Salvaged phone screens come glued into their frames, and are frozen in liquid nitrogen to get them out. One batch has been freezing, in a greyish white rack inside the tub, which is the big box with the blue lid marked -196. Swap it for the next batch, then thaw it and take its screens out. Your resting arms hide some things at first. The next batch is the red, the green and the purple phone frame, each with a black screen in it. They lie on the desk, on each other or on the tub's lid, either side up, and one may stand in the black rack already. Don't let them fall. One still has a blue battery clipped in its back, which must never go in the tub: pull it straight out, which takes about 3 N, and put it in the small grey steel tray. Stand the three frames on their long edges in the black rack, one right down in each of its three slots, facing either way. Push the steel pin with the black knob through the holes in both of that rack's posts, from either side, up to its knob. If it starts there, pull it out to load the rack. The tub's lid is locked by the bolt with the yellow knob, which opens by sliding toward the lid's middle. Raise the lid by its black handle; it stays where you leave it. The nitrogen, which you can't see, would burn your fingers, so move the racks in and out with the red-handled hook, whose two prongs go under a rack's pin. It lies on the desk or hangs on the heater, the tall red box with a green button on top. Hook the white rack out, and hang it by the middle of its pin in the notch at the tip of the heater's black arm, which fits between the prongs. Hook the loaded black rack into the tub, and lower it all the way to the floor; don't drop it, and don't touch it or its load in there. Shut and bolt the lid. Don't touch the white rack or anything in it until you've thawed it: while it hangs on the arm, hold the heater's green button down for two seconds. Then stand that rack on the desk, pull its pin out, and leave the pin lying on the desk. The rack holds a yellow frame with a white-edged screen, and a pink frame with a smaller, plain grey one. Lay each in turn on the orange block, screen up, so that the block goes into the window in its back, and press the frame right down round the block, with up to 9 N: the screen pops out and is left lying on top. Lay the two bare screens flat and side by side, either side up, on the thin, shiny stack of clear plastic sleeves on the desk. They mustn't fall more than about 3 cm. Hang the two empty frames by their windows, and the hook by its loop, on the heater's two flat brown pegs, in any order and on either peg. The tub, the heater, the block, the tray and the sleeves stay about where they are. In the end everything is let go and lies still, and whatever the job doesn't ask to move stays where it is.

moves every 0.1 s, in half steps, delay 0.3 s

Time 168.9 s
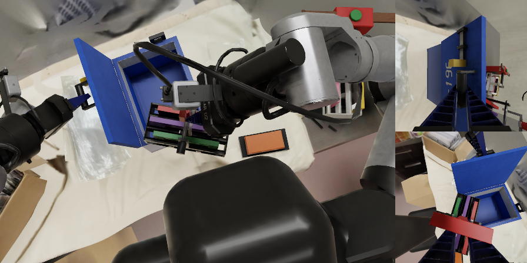C580 R493688291438578493490501599019e590660301 L441709305546562563563427525016e397681200

R478498524501534498490
R476498523501534498490
R478498526501532498490
R477498528501534498490
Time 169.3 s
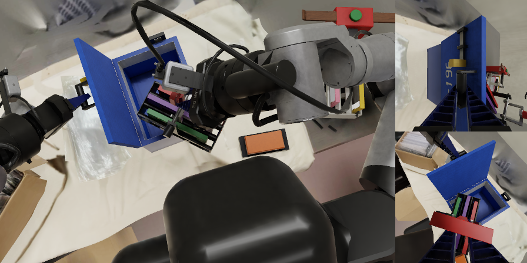C580 R489687298438578510518501598019e586657303 L441709305546562563563427525016e397681200

R476498531501536498490
R476498531501534498490
R475500538501534498490e457466507
R477500538501532498490e462460505
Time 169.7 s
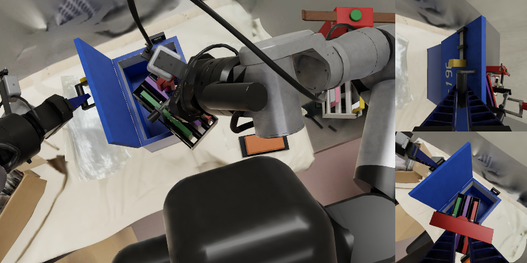C580 R485687304444579525543502590019e577654305 L441709305546562563563427525016e397681200

R487496525503520499490
R490498520503516499490
R489500524501518498490
R488500521501516498490e481470499
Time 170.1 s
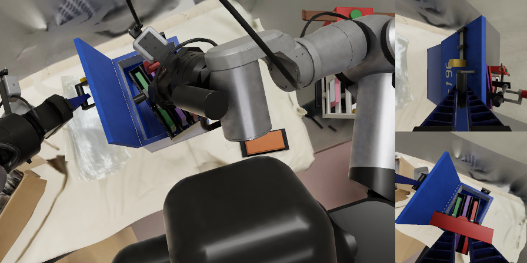C580 R480687311452579537563502578019e569649307 L441709305546562563563427525016e397681200

R493498514503510499490e494466498
R497496514503508499490
R497498514500510500490
R494498515500510500490
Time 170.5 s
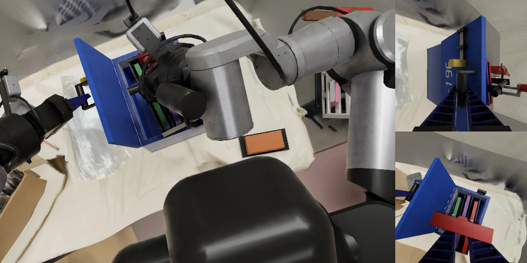C580 R478688315457580542571502570019e564646307 L441709305546562563563427525016e397681200

R495498513503508499490e492476497
R496498511503508499490e492472497
R495496513503508499490
R498498510
